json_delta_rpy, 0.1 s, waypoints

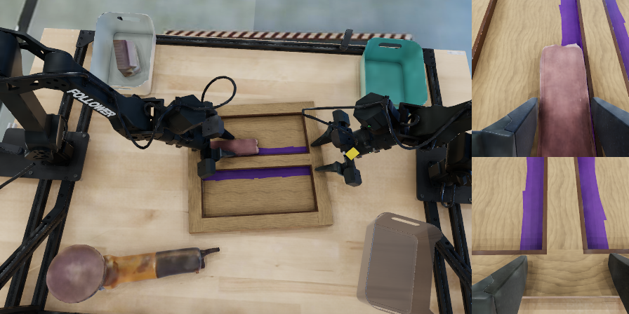R 29 -165 35, -9 71 -70, 99 12 0, 56. L 43 49 39, 10 -77 -63, -99 -12 0, 38. Camera -276 25 795, 36 1 -93, 6 -100 1

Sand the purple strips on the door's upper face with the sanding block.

{"right": {"position": {"x": 0.0, "y": -0.1, "z": 0.0}, "rotation": {"roll": -0.3, "pitch": 0.1, "yaw": 0.0}, "grip": 0.70}, "left": {"position": {"x": 0.1, "y": 0.0, "z": -0.2}, "rotation": {"roll": 0.2, "pitch": -0.2, "yaw": 0.2}, "grip": 0.00}}
